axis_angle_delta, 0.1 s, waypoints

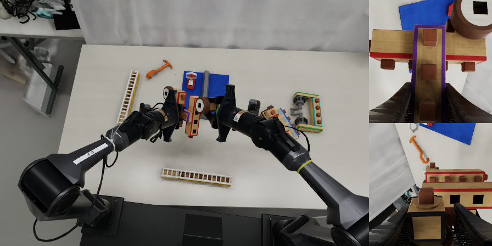R 317 -18 264, 54 57 -62, -76 2 -65, 42. L 328 74 180, 56 -41 -72, 78 -3 62, 31. Camera -38 35 950, 39 3 -92, 11 -99 2

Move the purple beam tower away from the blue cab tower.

right position: 0.1 0.8 -0.4; rotation: 0.86 0.51 0.06 0.6; gripper: 0.0
left position: 0.0 -0.2 0.0; rotation: 0.25 -0.66 -0.71 0.3; gripper: 0.0
